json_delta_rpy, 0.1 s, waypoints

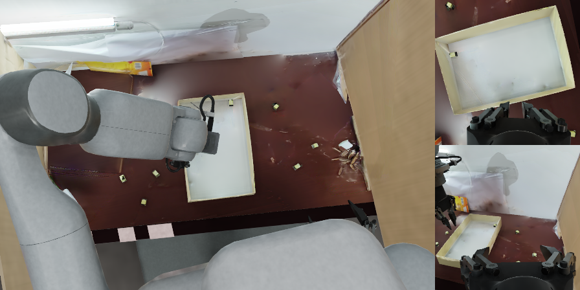R 125 -219 222, 85 13 -51, 14 -99 -2, 89. L 334 43 90, 5 -2 -100, -93 36 -6, 24. Camera 123 16 1340, 16 -4 -99, -23 -97 0

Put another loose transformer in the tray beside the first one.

{"right": {"position": {"x": -0.2, "y": -0.1, "z": 0.2}, "rotation": {"roll": -0.1, "pitch": 0.2, "yaw": -0.1}}, "left": {"position": {"x": -11.5, "y": 19.2, "z": 0.2}, "rotation": {"roll": 0.3, "pitch": 2.1, "yaw": -9.0}, "grip": 0.27}}
